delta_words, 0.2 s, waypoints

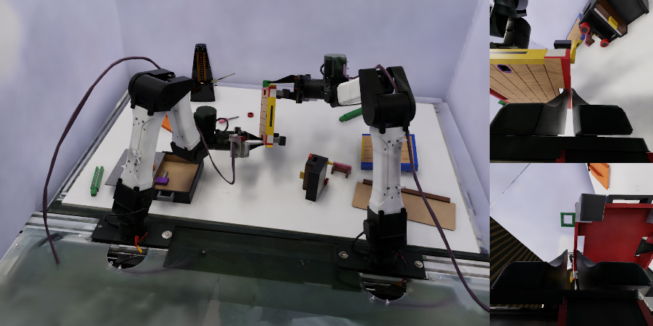R 84 642 1132, -91 16 37, -5 86 -51, 18. L 57 779 1052, 100 8 4, -5 85 -52, 6. Camera 863, 0 63 77, 100 0 0

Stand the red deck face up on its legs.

R right 43 up 4 near 9 tipaway 2 cw 3 tipright 4 open 1 L up 1 tipaway 1 close 6
